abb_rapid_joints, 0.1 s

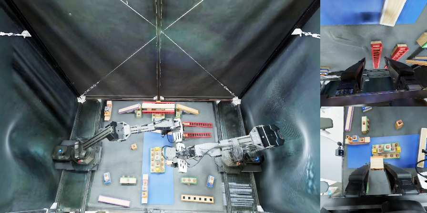R joints 8 -13 31 3 35 9, -68 -74 188, -11 57 -81, 99 1 -13, 31. L joints 14 50 -41 -4 58 -168, 137 -173 57, 2 -40 -92, 100 4 1, 53. Camera -248 -11 1233, 45 0 -89, 1 -100 1
T_ROB_R: MoveAbsJ [7.9,-13.1,31.3,2.5,35.0,9.1], vmax, fine, tool0;
T_ROB_R: g_MoveTo 31.1;
T_ROB_L: MoveAbsJ [14.0,50.4,-41.2,-4.2,57.6,-167.6], vmax, fine, tool0;
T_ROB_L: g_MoveTo 52.5;

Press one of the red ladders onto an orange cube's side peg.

T_ROB_R: MoveAbsJ [7.4,-12.4,30.7,2.5,34.8,9.3], vmax, fine, tool0;
T_ROB_R: g_MoveTo 0.0;
T_ROB_L: MoveAbsJ [14.6,51.0,-42.2,-4.7,57.0,-167.9], vmax, fine, tool0;
T_ROB_L: g_MoveTo 53.4;
